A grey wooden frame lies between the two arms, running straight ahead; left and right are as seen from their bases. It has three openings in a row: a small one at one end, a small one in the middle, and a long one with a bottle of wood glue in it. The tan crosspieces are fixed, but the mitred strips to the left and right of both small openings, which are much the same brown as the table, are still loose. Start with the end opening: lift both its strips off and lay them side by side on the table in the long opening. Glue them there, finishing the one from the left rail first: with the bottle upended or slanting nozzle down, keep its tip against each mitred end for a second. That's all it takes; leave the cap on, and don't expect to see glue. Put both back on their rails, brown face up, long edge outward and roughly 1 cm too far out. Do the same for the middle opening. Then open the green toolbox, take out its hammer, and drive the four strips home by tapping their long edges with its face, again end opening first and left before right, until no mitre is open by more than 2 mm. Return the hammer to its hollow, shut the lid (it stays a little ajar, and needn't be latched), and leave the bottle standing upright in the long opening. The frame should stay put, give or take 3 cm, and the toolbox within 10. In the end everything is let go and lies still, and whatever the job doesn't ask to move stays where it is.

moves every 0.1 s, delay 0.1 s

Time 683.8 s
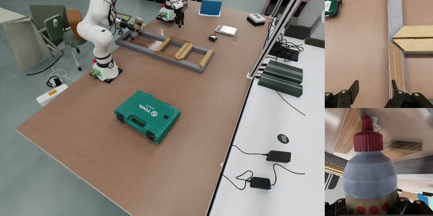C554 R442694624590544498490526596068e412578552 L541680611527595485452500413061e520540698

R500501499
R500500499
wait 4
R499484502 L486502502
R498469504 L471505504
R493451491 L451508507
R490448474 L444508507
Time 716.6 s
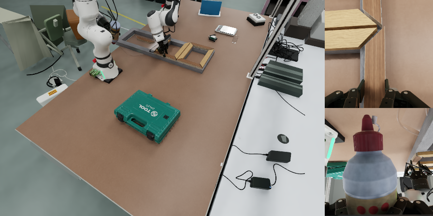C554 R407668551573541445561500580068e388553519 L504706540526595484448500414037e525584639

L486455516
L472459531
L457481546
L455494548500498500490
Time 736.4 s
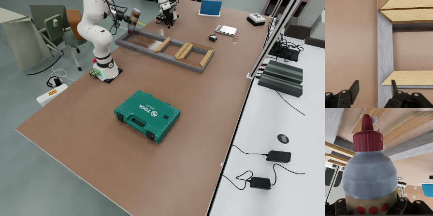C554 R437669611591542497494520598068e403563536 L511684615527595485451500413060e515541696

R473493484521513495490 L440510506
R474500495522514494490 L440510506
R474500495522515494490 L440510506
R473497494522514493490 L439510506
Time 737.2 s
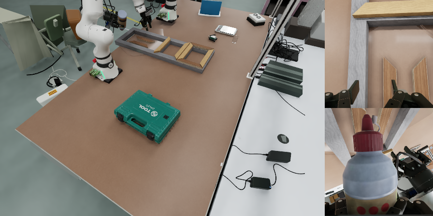C554 R415666602594532485530452583068e394564541 L460692622526595485450500413060e511549674

R472498493522515493490 L452526502
R473499493522514494490 L477534497
R474498492521514493490 L497533493
R473498493521515494490 L507517493
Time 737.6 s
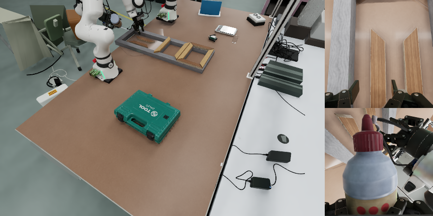C554 R404666599592529476538425554068e391567544 L449704622527595485450500413060e506558662

R473499493522515494490 L500505497
R473499493522515494490 L497499500
R474498492521514493490
R473499492521514493490
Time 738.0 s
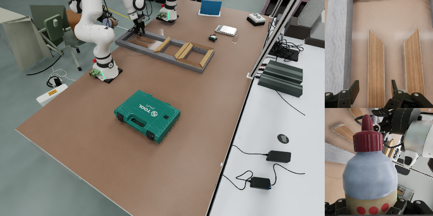C554 R393665596589531466538409517068e387569546 L448705622526595485450500413060e506559660

R473498493521514494490
R479498494516512495490
R484498496512509496490
R493500498506504498490
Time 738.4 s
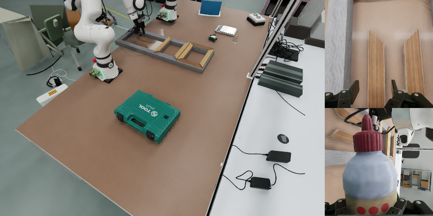C554 R385665594585534460531406486068e384569547 L449705622526595485450500413060e506559660

R497501498
hold
hold
hold
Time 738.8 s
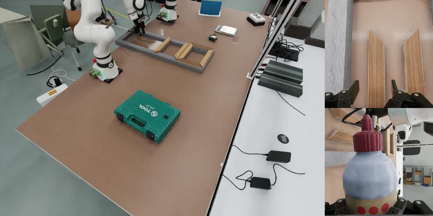C554 R384665593585534460531406485068e383569547 L449705622526595485450500413060e506559660

hold
hold
L505510498
L510520495500499500500
L509523496
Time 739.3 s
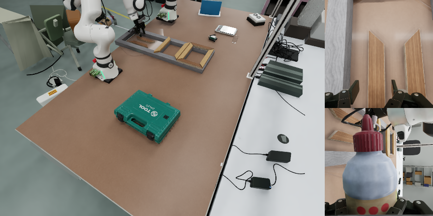C554 R384665593585534460531406485068e383569547 L451709621527595485451500413060e506561658

L504518496
L501513498
L500514499
L500510500500500500460
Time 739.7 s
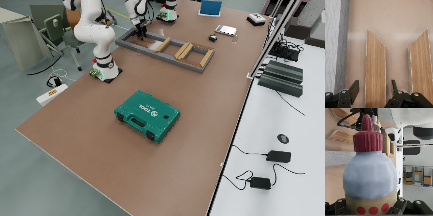C554 R384665593585534460531406485068e383569547 L452716620527595485451500413060e506565654

L500503499500500500460
L499498499500500500460
L500498500500500500460
L500499500500500500461
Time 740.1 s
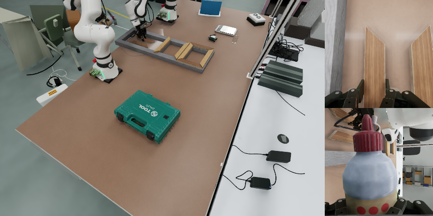C554 R384665593585534460531406485068e383569547 L452717620527595485451500413038e505566653

L500499501500500500463
L500499501500500500463
L500499500500500500463
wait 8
R500500503505501497490 L500482500
R500499505511502494490 L500465500
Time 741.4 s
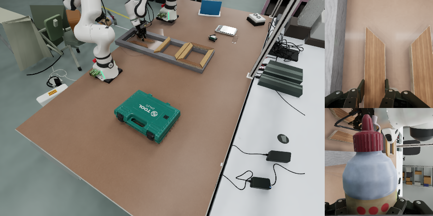C554 R384665594585534460529406482068e383569547 L452715620527595485451500413037e506563656

R500499508517502490490 L505442499
R500500509521502488490 L509435501
R500500510522502487490 L533454495
R501500509522503487490 L556476489
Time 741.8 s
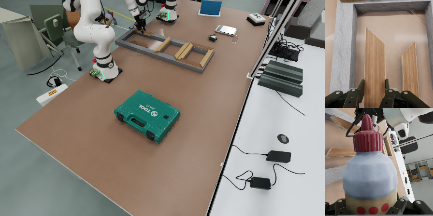C554 R384664597589530466513412455068e381570547 L457691618528595484451500413037e510552669

R501500509522503487490 L569498486
R500500510522503487490 L566501485
R499499510522503486490 L564498485
R499499510522503486490 L564498485
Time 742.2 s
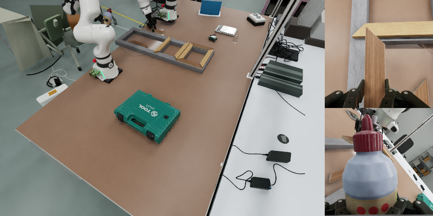C554 R384664601593523470494431428068e377572549 L486690612528595485451501413037e516546679

R500499510522503487490 L566500485500499501490
R500499510522503487490 L565501485
R501498510522503487490 L565500484
R499499511522503487490 L565499483
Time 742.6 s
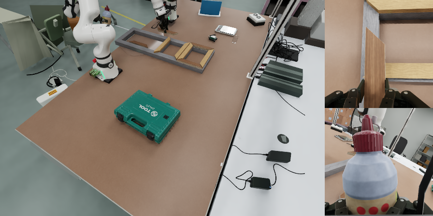C554 R384663604595515471479461410068e372576552 L514690606527595486452501412037e522544682

R499500510522503487490 L564505484
R500498510522503487490 L562511484
R500499508517502489490 L534528490
R500499506512501492490 L510539494
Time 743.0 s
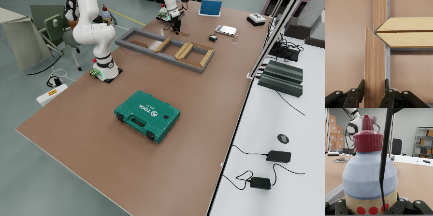C554 R384663608595507470471494405068e368581555 L538694600527595486452500412037e529547678

R499499503506501496490 L493535496
R500499502e490499495 L498523493
Re490496493 L502512494
L500510499
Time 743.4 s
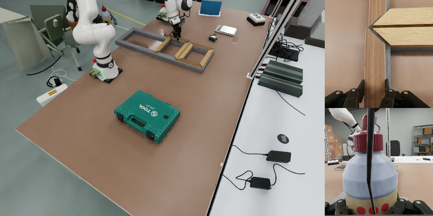C554 R384664609595505469469500405068e366583555 L537705599527595486452501412037e534552669

L499506499
R502499500 L501502498
hold
hold
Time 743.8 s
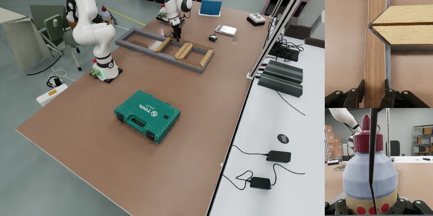C554 R384663609595505469469500405068e365583555 L536706599527595486452500412037e535553667

hold
hold
hold
hold
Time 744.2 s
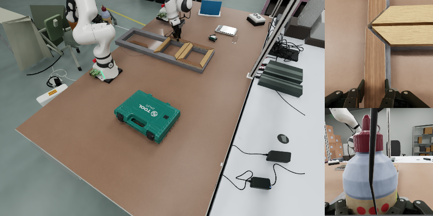C554 R384663609595505470470500405068e365582554 L536706599527595486452500412037e535553667

hold
hold
L500499500500500500523
L500499500500500500523
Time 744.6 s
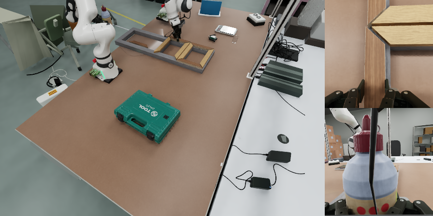C554 R384663609595505470470500405068e364582554 L536706599527595485452500412037e535553667

L500498500500500500523
L500498501500500500517
L499483501500500500508
L499468501
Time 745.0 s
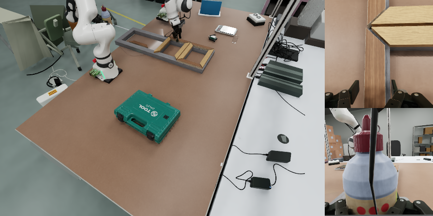C554 R384663609595505470470500405068e364582554 L536705599527595485452500412061e533552670

L482459503
L464462506
L443482508
L440495506
